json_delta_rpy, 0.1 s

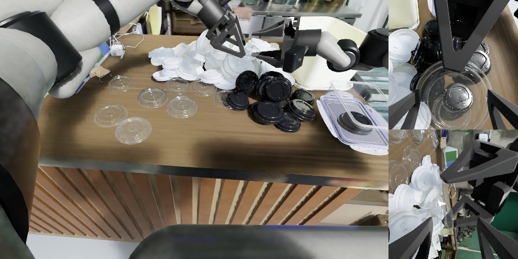R 560 -93 176, 38 91 -18, 7 17 98, 48. L 566 -57 164, -19 -73 -65, -98 19 7, 73. Base. Camera 64 62 373, 70 0 -72, 1 -100 1

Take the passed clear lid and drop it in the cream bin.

{"right": {"position": {"x": 0.6, "y": 5.2, "z": -1.7}, "rotation": {"roll": 0.0, "pitch": 0.0, "yaw": 0.2}}, "left": {"grip": 0.78}}
